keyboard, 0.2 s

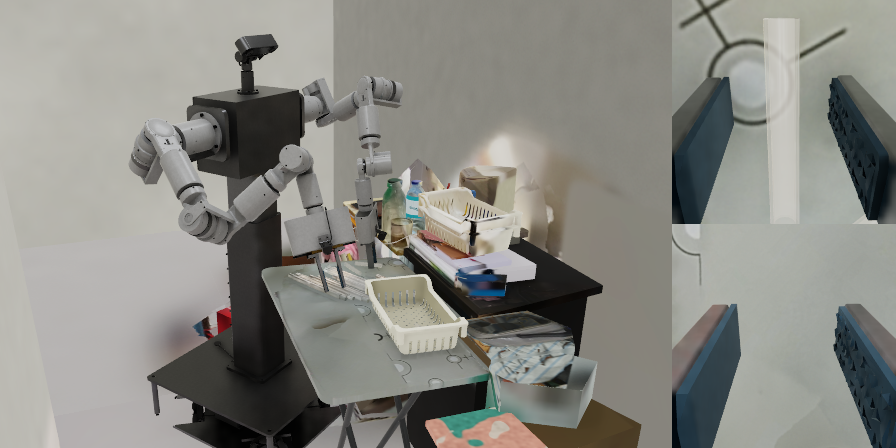R -4 687 1446, 26 87 -42, -96 17 -23, 34. L 118 838 1937, 13 99 -4, -22 -1 -98, 38. Camera 856, 0 34 94, 100 0 0

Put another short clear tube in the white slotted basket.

L> a1 f2 x2
